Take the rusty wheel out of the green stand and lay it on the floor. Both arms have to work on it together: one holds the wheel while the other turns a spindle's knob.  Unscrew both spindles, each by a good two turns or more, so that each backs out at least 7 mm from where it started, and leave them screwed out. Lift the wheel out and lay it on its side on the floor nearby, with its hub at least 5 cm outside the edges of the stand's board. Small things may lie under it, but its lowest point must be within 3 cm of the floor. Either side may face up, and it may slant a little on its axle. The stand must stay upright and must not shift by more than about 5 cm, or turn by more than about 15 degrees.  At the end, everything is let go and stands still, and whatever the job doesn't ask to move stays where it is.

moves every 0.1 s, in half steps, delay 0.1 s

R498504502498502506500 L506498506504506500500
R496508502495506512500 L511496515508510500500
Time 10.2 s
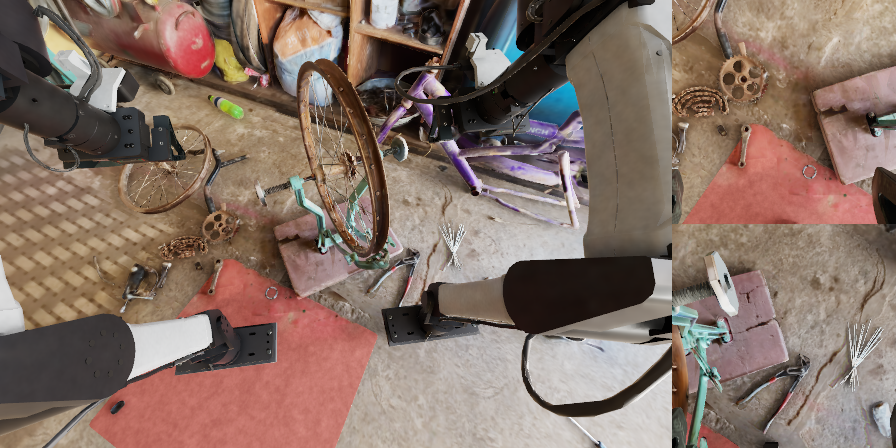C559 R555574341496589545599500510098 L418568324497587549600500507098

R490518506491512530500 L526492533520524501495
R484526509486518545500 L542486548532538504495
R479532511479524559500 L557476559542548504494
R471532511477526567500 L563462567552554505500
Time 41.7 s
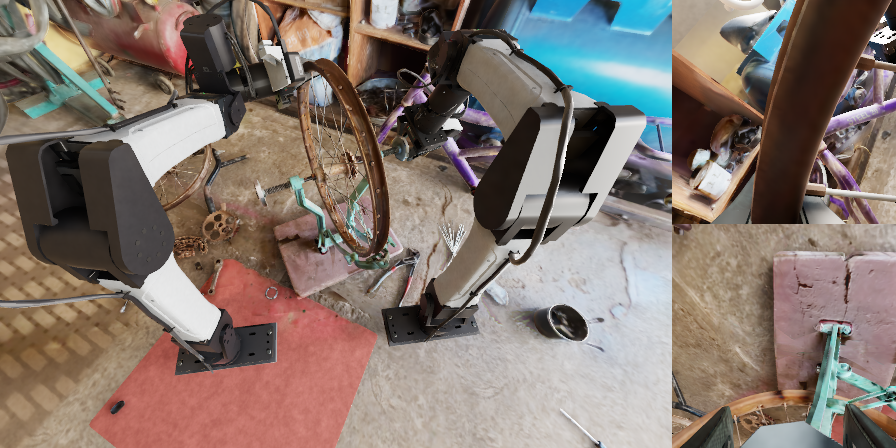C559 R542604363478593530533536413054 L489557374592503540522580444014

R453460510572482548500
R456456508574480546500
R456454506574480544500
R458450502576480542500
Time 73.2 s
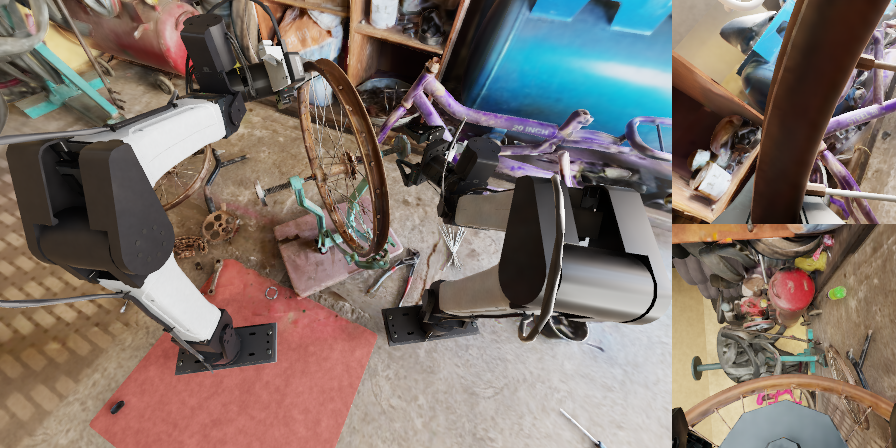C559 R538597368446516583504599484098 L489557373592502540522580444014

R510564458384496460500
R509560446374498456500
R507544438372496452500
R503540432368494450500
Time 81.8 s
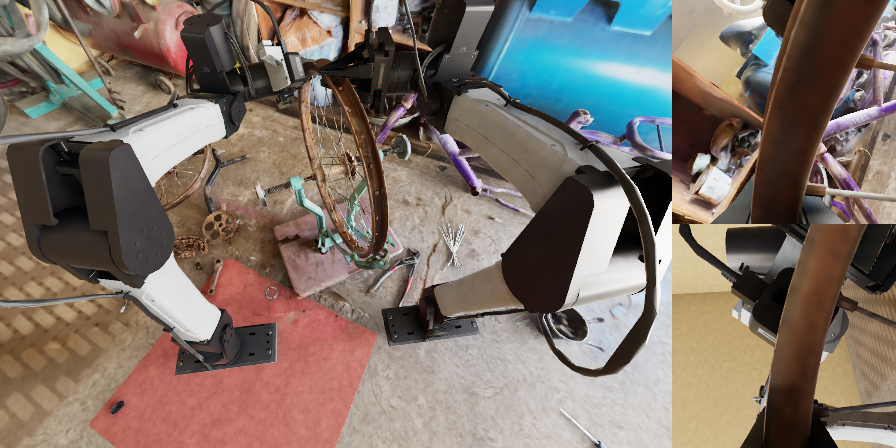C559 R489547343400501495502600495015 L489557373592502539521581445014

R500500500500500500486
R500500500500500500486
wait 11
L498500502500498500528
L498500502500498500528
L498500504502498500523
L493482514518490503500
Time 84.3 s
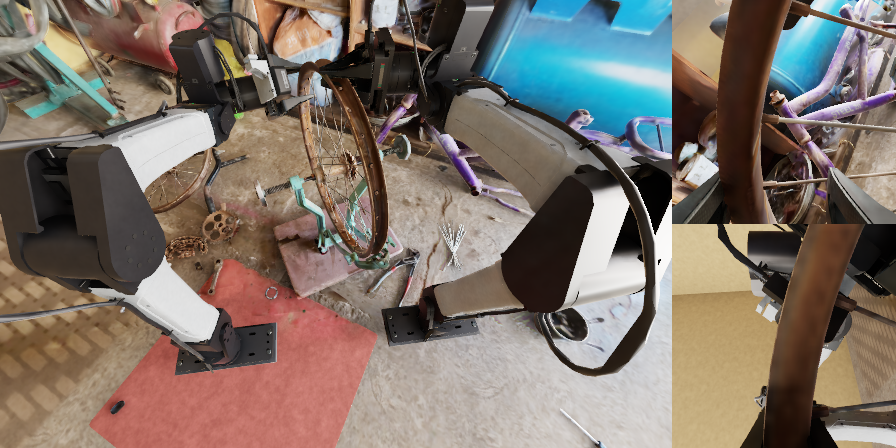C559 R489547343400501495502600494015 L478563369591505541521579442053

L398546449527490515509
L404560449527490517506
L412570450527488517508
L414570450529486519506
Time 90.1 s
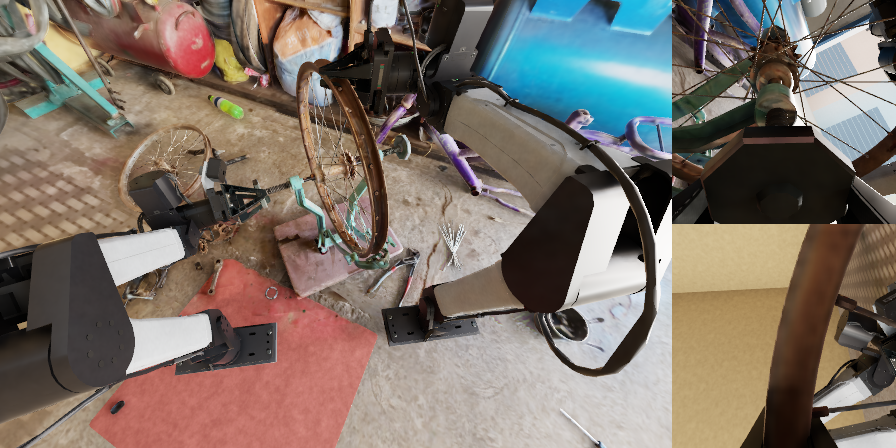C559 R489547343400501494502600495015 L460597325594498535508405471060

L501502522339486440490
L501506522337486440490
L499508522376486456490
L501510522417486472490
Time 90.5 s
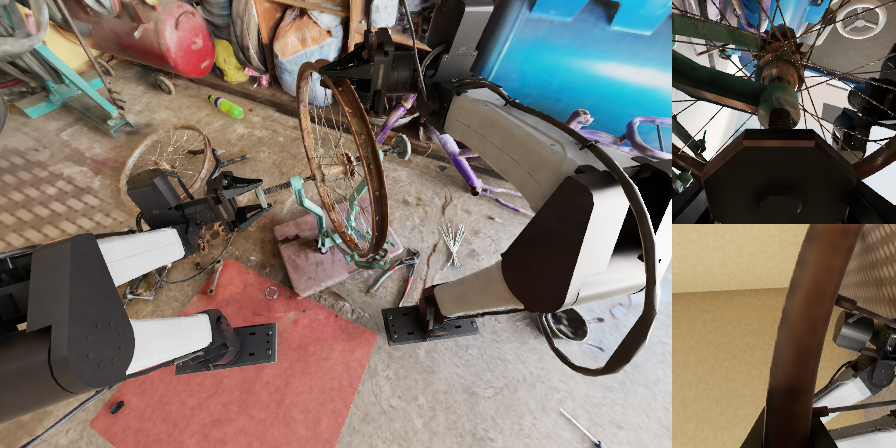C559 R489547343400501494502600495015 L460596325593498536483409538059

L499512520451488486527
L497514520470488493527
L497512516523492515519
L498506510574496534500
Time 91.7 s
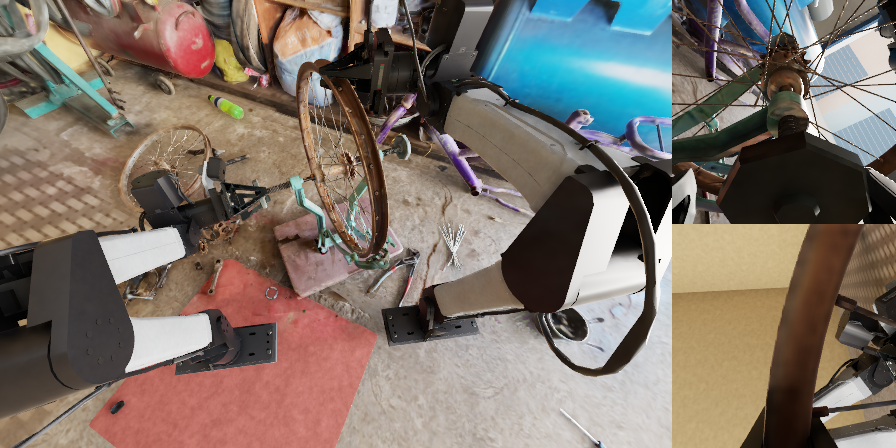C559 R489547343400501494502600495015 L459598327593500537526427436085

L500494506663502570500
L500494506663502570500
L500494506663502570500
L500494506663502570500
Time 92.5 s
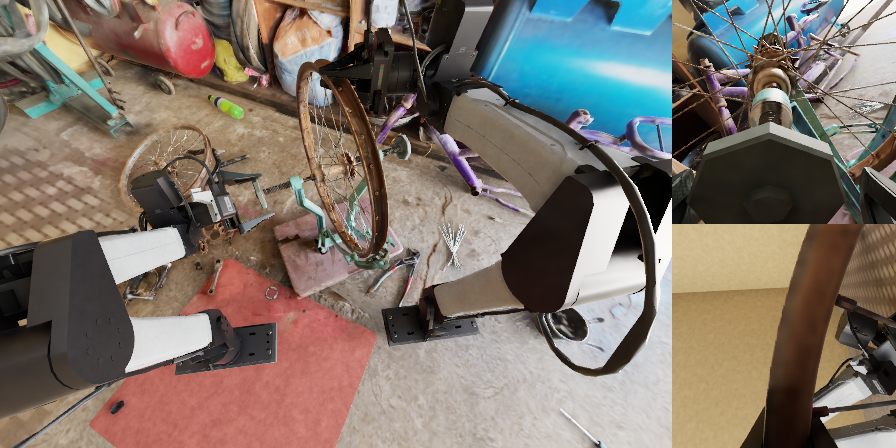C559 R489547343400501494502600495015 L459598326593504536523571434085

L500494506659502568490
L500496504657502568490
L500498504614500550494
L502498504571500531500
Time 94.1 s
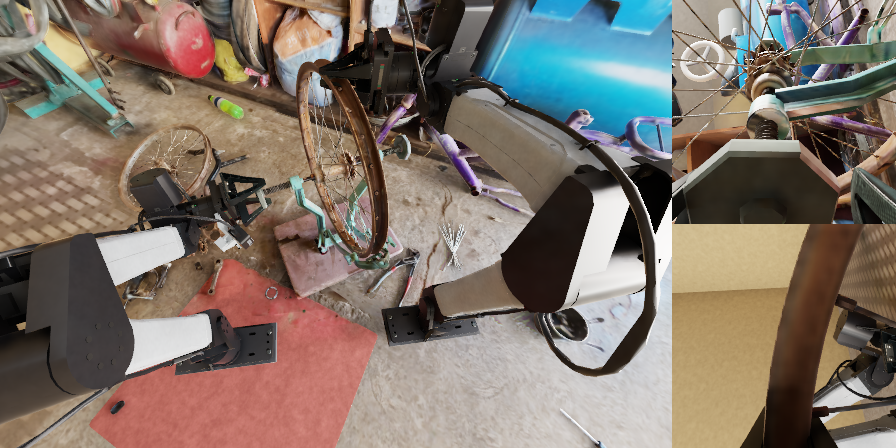C559 R489547343400501494502600495015 L460598326592506539487598514076

L502498498502500500494
L502496498504500502494
L502496498504500502478
L502498496502500500481
L502502498459498482489
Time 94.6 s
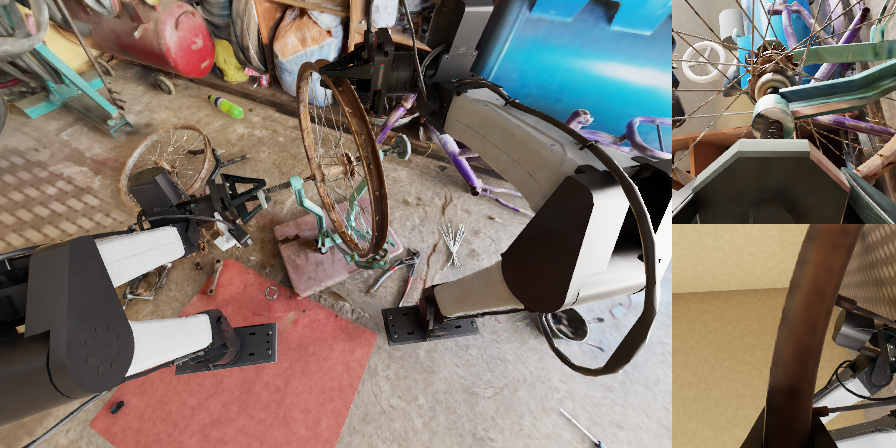C559 R489547343400501494502600495015 L460596326592506539487598516060

L502504498418498464492
L502504498384496450492
L502504498367496443492
L502502498357496439490
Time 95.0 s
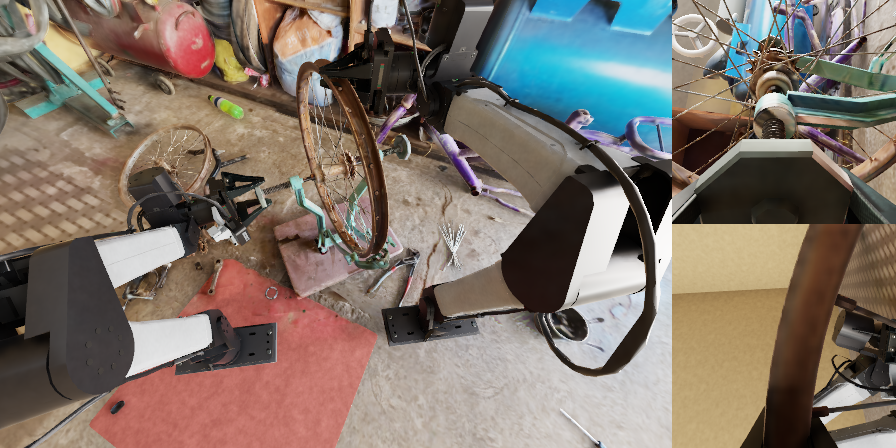C559 R489547343400501494502600495015 L460597327592506539506596472060

L502502498351496435490
L502500498347496432490
L502498498347496432490
L500498500351496435490
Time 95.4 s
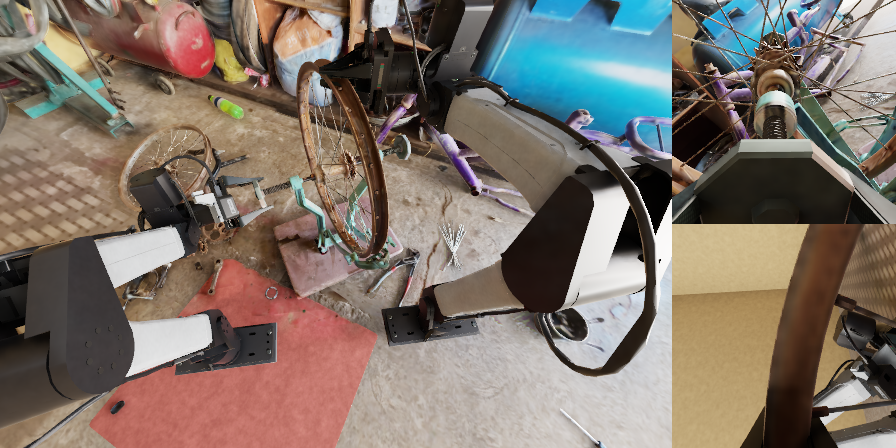C559 R489547343400501495502600494015 L460597326593504537531546417060

L500496500353496437490
L500496502355494437490
L500496504353494439490
R498498496 L500496506353494439490
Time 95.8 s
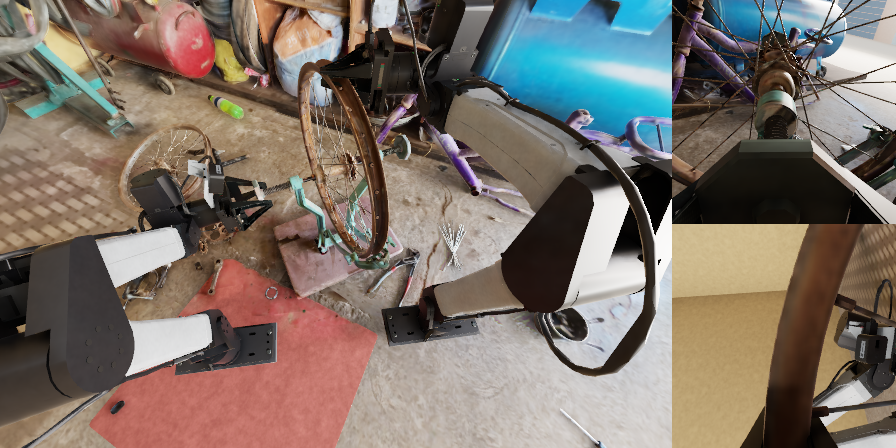C559 R489547344400502495502600493015 L460597326593501536534468412059

R498498496 L500496506353492439490
R498498496 L498496506351492439490
R498498496 L498498508351492439490
R498498496 L498498510349490439490
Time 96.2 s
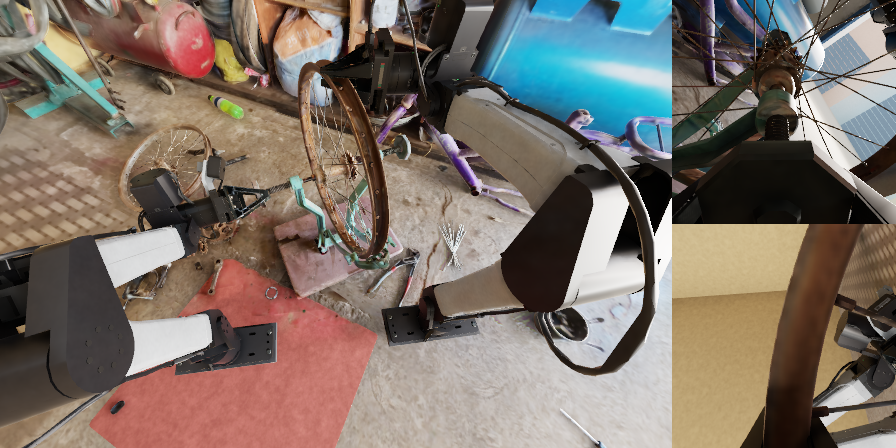C559 R489547344400501495502600493015 L460597326593499536515410458059

R498498496 L498500510349490439490
R500498496 L498502510347490440490
R500498496 L498502510349488441490
R500498496 L498504510388490457490
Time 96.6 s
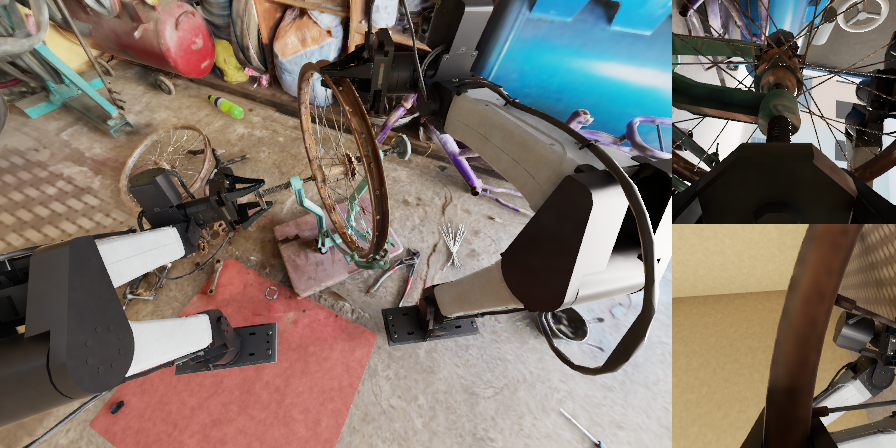C559 R489547344400501495502600493015 L460597325593499538487405529059

L498506510429490473490
L496506510465492488527
L494508508484492495527
L494506506537496518519
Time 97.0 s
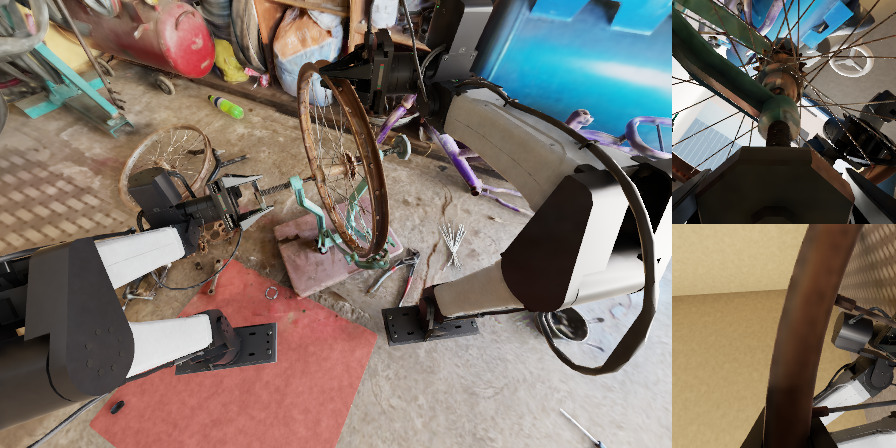C559 R489547344400501495502600494015 L460597326591501541476420556085

L496504502582500536500
L496504502620502552500
L498502502641502561500
L498500502651504565500
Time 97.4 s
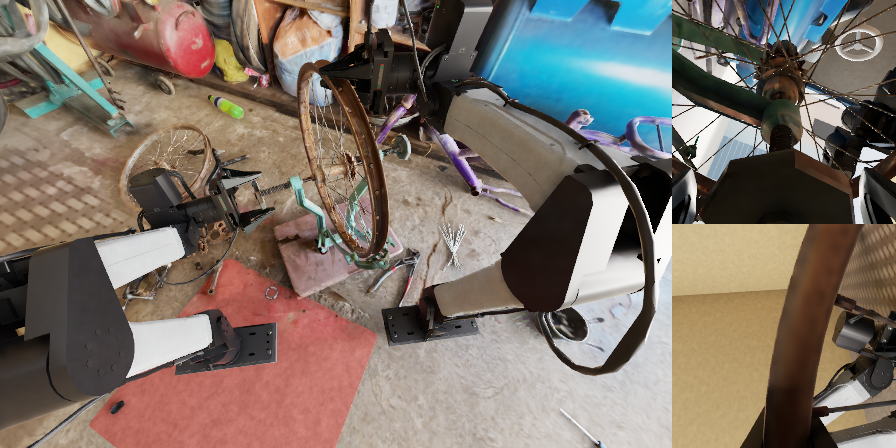C559 R489547344400501495502600494015 L460598327592500540492402520085

L496500502657504568500
L496500502661504568500
L496498502663504568500
L498498500663504570500
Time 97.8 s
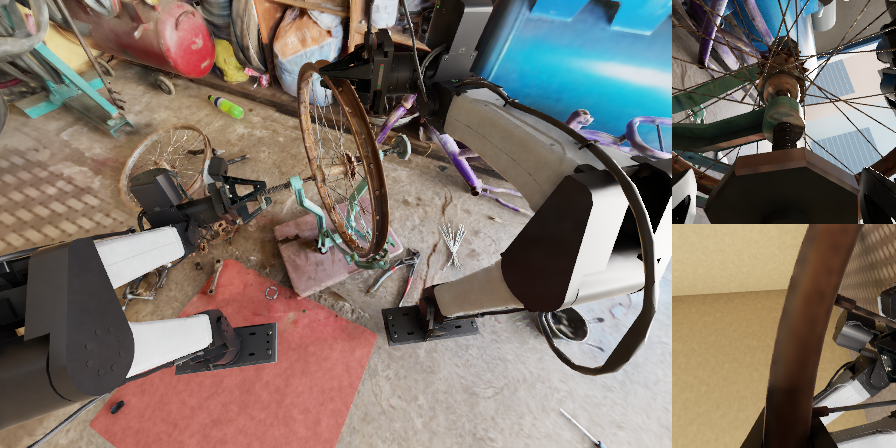C559 R489547344400501495502600494015 L459597327592500539520415452085

L498500500665504570500
L498504498663504570500
L498502498663504570500
L498504498663504570500
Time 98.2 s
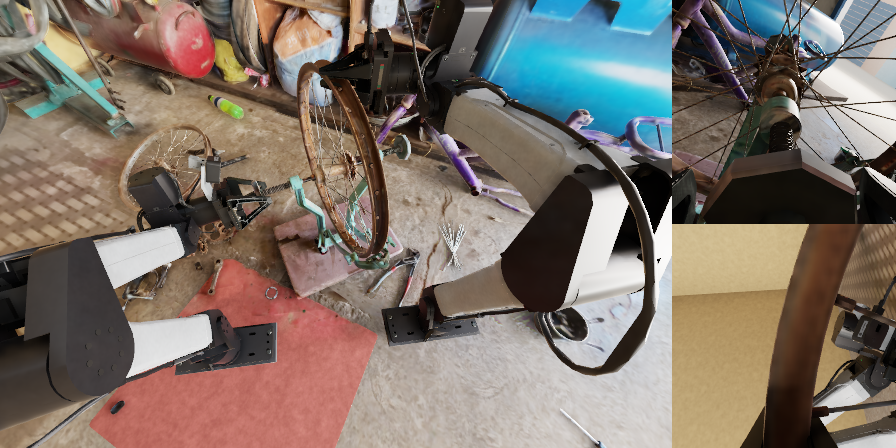C559 R489547344400501495502600494015 L460596327593502537536478410085

L498504498663504570500
L498504498663504570500
L498504498663504570500
L498504498661504570500
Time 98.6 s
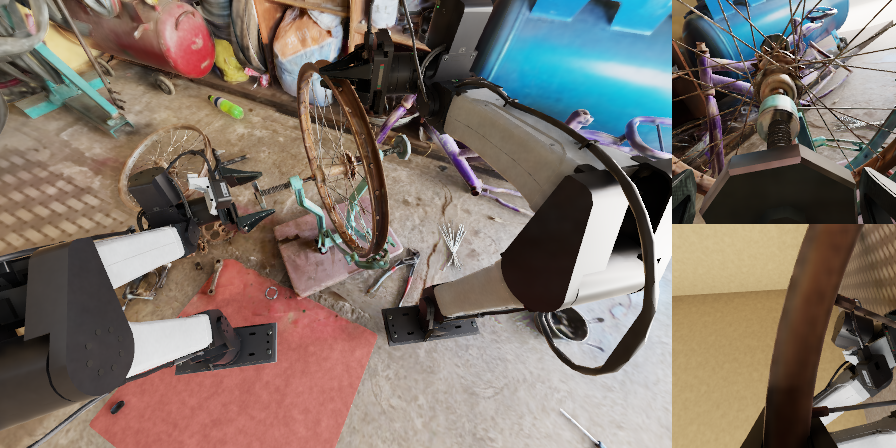C559 R489547344400501495502600494015 L460596326593504537529555422085

L498504500661504568500
L498504498659504568491
L498504498657504568491
L498508498614502550494
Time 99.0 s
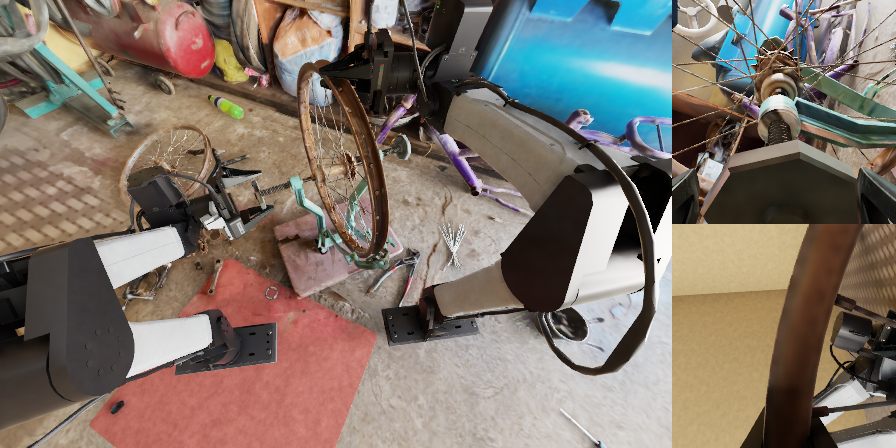C559 R489547344400501495502600494015 L460596326592505538502598482077

L498508498571502531500
L498508498535500516500
L498506498518500509500
L498504498510500504500
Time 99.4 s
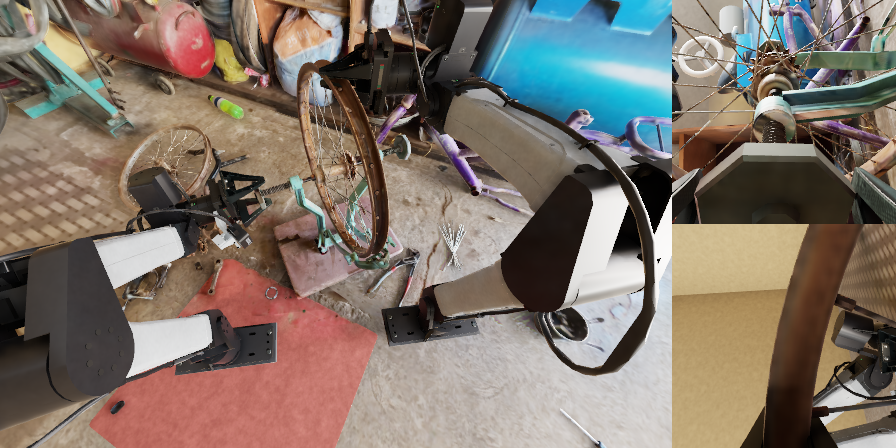C559 R489547343400501495502600494015 L460597326592506539489599510076

L498502498506500502500
hold
hold
hold
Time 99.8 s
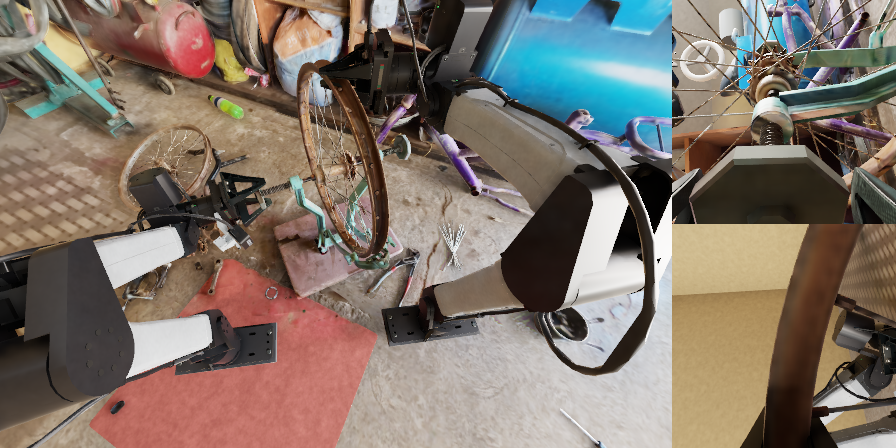C559 R489547343400501495502600494015 L460597326592506539488598513076

L500500500500500500475
L500500500500500500475
L500500500459500482487
L498504500418498464493
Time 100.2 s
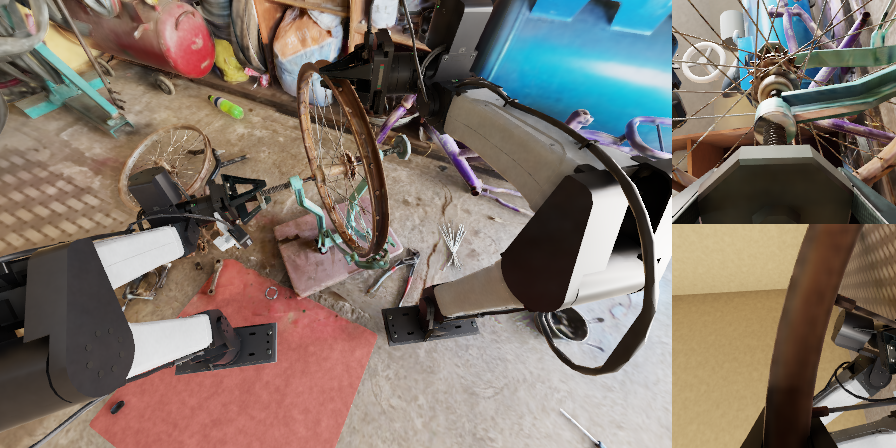C559 R489547343400501495502600494015 L460597326592506539489599512059

L498504500380496448493
L498504500359496439493
L500502500349496435490
L500502500345494434490
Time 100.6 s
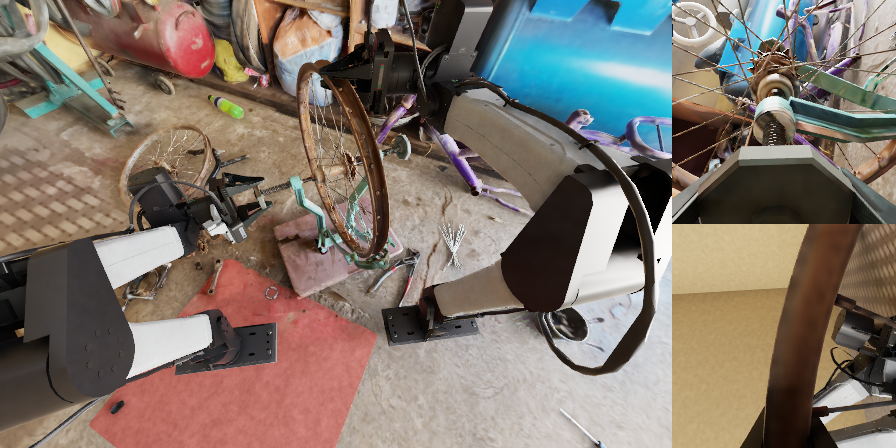C559 R489547343400501494502600494015 L460596326593505537513589456059

L500502500343494432490
L500502500343494432490
L500502502343494432490
L498502502345494432490
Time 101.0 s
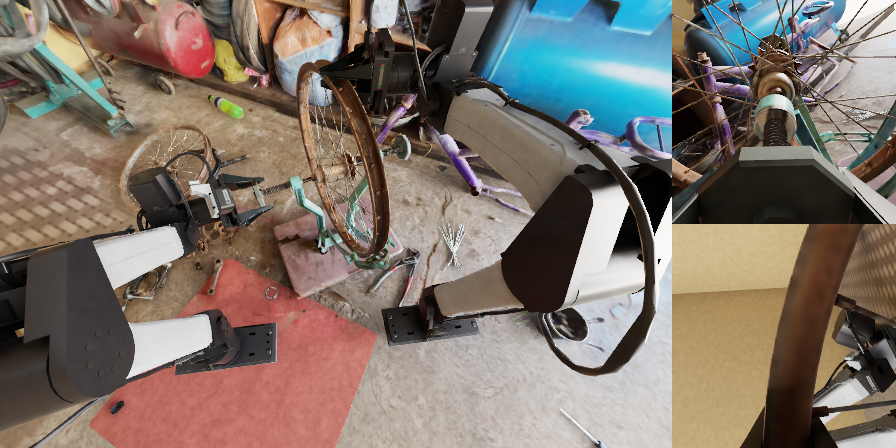C559 R489547343400501494502600494015 L460597326593503536534529410059

L498502502345494434490
L498500502347494434490
L498500502347494434490
L498502504345494434490
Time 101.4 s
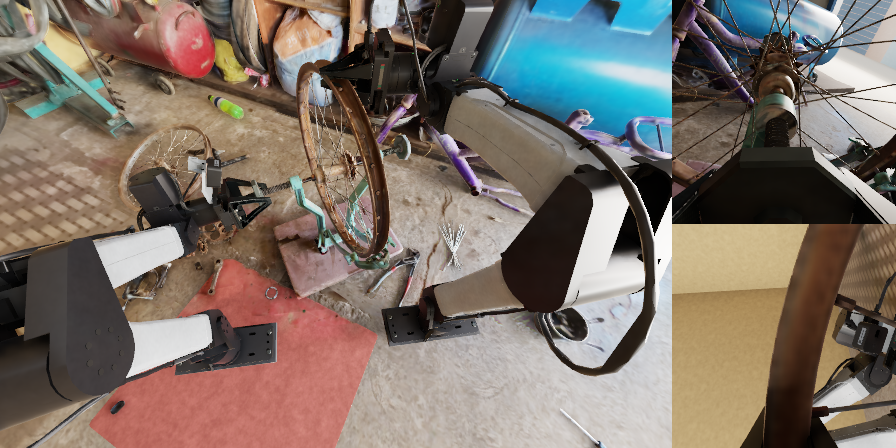C559 R489547343400501494502600494015 L460597326593501536532452418059

L498502504345492434490
L498502504345492436490
L498502504347492436490
L498502504347492436490
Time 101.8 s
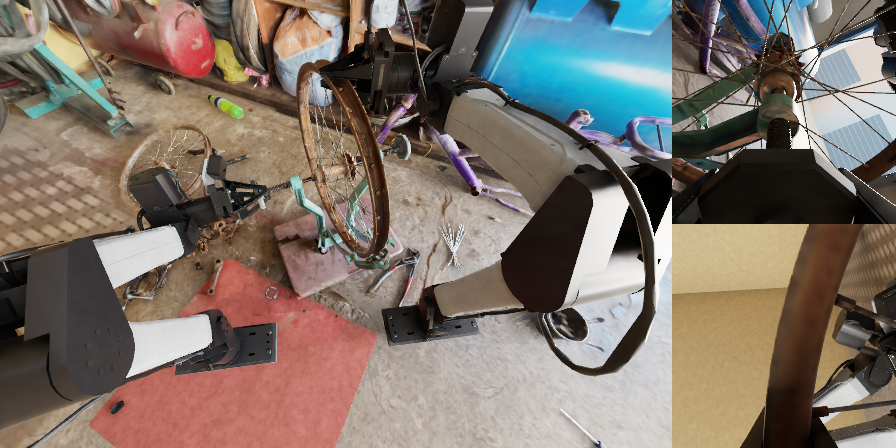C559 R489547343400501494502600494015 L460597326593500537510404474059

L498502504343492436490
L498502504343492434490
L498504504382492452490
L498504504425494470490
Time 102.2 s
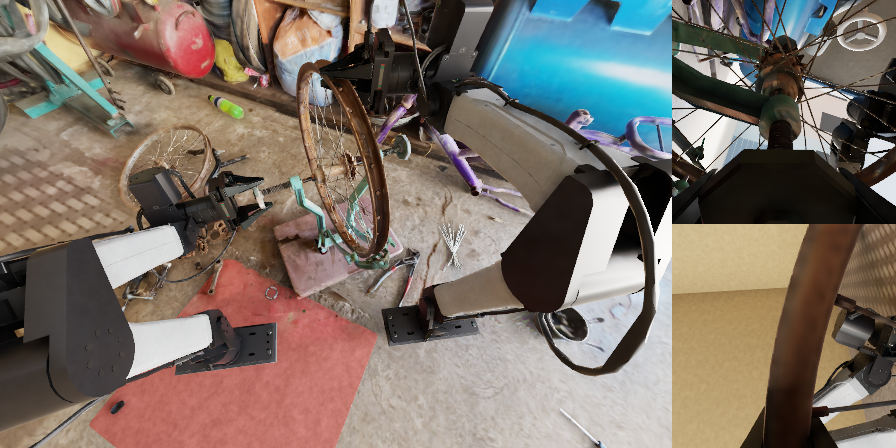C559 R489547343400501494502600494015 L460597326592500539482411543059

L496504504463494482527
L494504504481494489527
L494504504530496509519
L494502504573498530500
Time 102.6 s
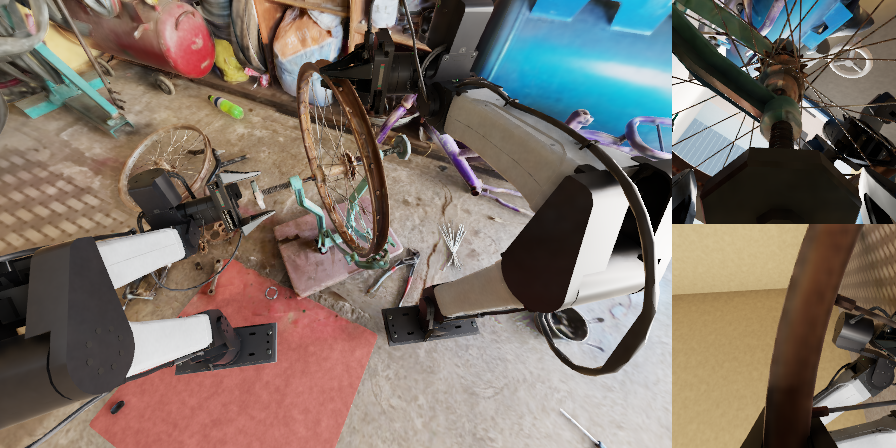C559 R489547343400501495502600494015 L460598326592500540476419554085

L494500504612498547500
L496500502637498559500
L496504502649498563500
L496506502655498566500
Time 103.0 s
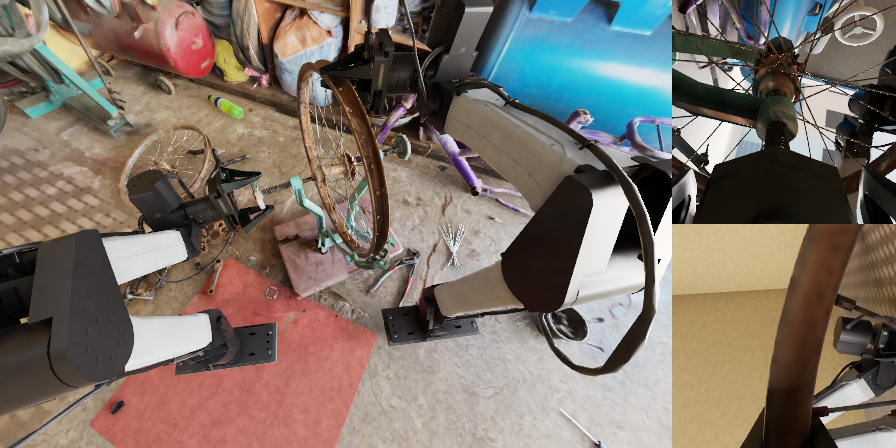C559 R489547343400501495502600494015 L460597326592499539497400503085

L496506502657498568500
L496506502659498568500
L496506502661498570500
L496506502661498570500
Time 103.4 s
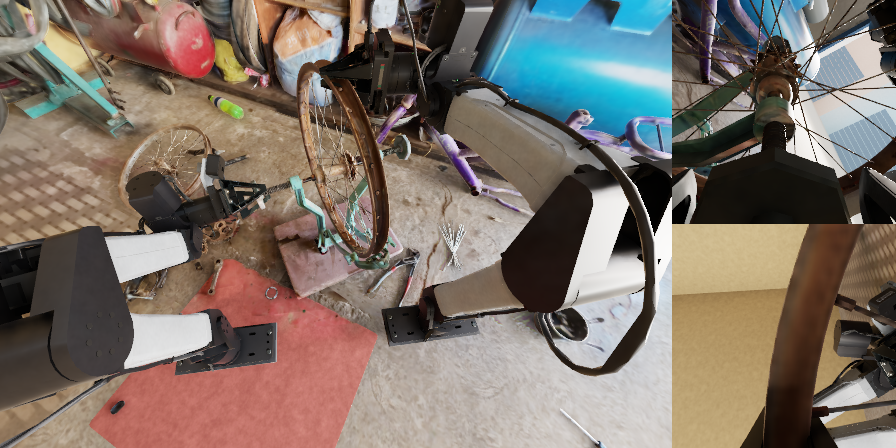C559 R489547343400501495502600494015 L460596326593498537524427436085

L496508502661498570500
L496508502659498570500
L496508502659498570500
L496508502659498570500
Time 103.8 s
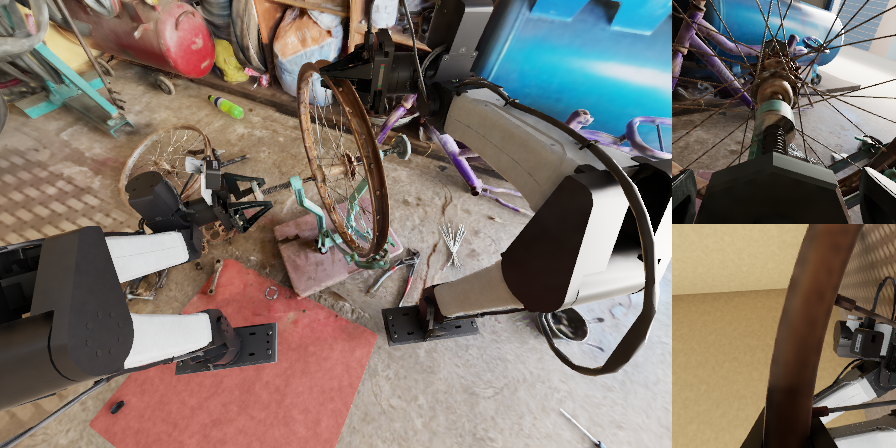C559 R489547343400501495502600494015 L460596326593500536536500407085

L496508502657498568500
L496506502657498568500
L496506502657498568500
L496510502657498568500
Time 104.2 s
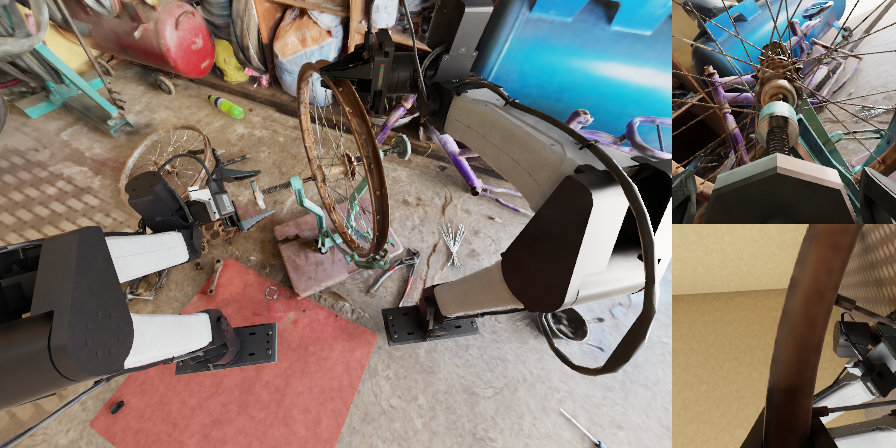C559 R489547343400501495502600494015 L460595326593502536523574436085

L496512502655498568491
L496512502653498568491
L496512502610498549494
L496512502567498531500
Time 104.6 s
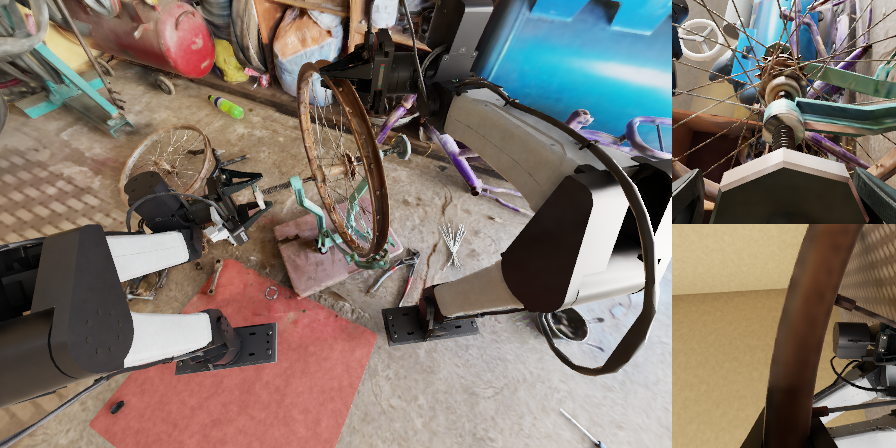C559 R489547343400501495502600494015 L460596326592503538495600502076

L496510502533498516500
L496504502516498507500
L494502504508498504500
L494502504
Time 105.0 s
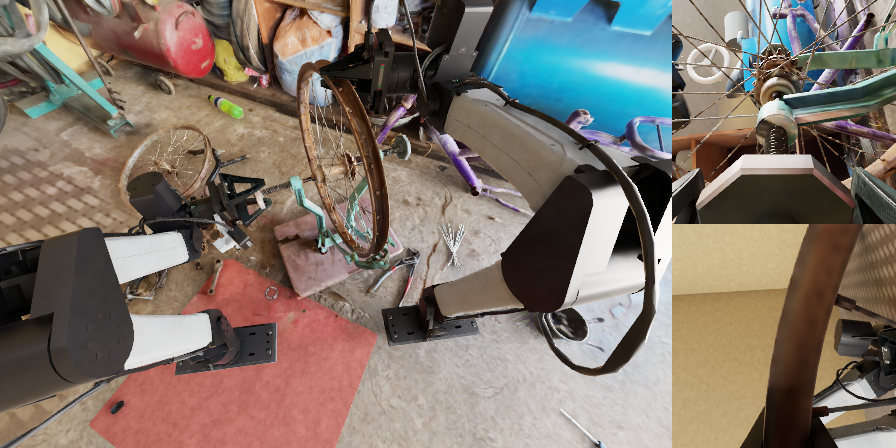C559 R489547343400501495502600494015 L460597325592504538489598516076

L496502504
hold
hold
hold
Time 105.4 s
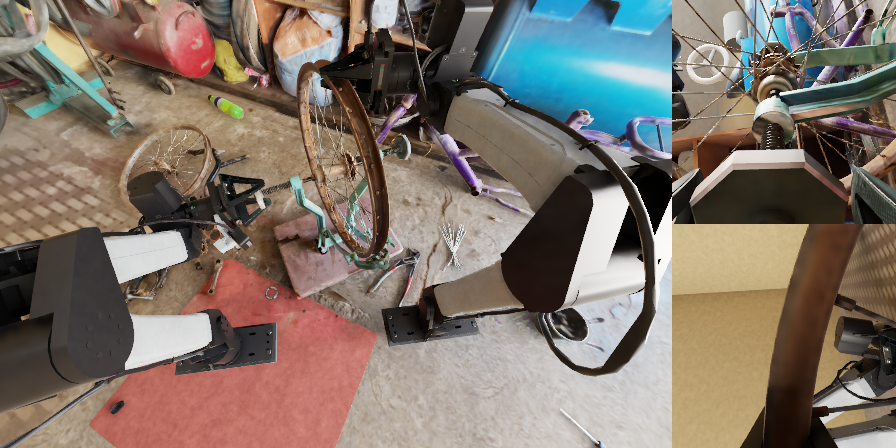C559 R489547343400501495502600494015 L460597326592504539488598517076

hold
L498498502502498500475
L498498504504498502475
L498500502465498484487
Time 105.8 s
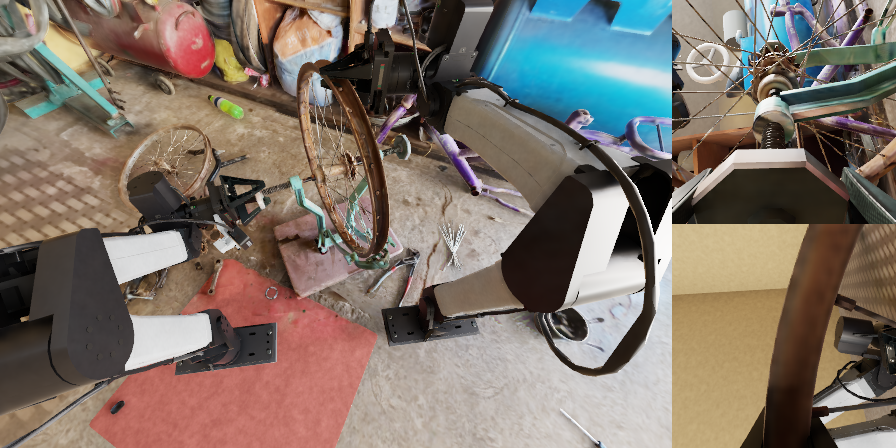C559 R489547343400501495502600494015 L460597325592504538488598518059

L498502502424498466493
L498502502388498451493
L498502502369496444493
L498502504361496439490
